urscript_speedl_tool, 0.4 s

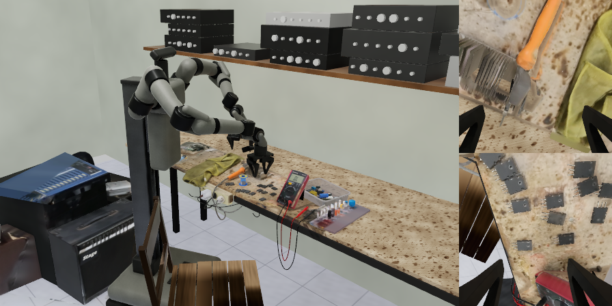R 135 711 1690, 0 100 0, 81 0 59, 58. L 58 683 1940, -2 100 1, -95 -2 33, 89. Camera 819, 0 34 94, 100 0 0

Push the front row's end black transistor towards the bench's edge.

halt
